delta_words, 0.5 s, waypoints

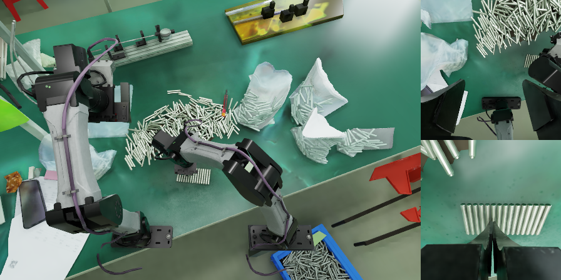R -98 890 328, 3 97 25, 100 -1 -10, 0. L -286 603 386, 2 88 48, 100 -1 -2, 87. Camera 913, -2 89 46, 100 2 0

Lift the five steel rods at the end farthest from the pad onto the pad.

R right 1 down 15 near 1 tipnear 1 tipright 2 open 27
